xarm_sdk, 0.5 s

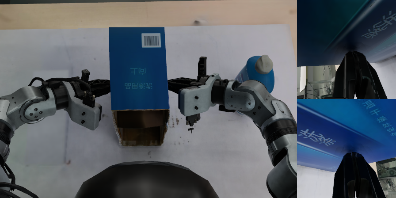R 354 -27 126, 31 85 -43, 77 4 64, 0. L 348 96 126, 41 -80 -45, -54 19 -82, 0. Camera 80 10 784, 34 1 -94, 2 -100 0
right.set_servo_cartesian([354.2, -27.0, 126.4, 123.9, -39.6, 136.7])
right.set_gripper_position(0)
left.set_servo_cartesian([348.0, 95.5, 126.0, -118.7, -20.9, -141.8])
left.set_gripper_position(0)

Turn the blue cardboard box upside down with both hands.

right.set_servo_cartesian([342.1, -10.6, 153.8, 119.2, -38.1, 145.6])
left.set_servo_cartesian([335.5, 74.1, 151.1, -114.8, -19.8, -149.4])
